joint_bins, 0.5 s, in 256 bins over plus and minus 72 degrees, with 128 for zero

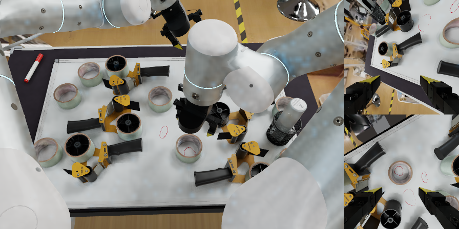R joints -143 57 -16 126 -66 60 -11, 566 -99 125, -1 1 -100, 50 86 1, 86. L joints 118 26 11 76 36 47 58, 888 -106 178, 0 -47 -88, -17 87 -46, 86. Camera 156 -15 894, 51 -1 -86, -2 -100 0

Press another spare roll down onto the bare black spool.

135 113 119 118 118 134 136 254 128 128 128 128 128 128 128 255
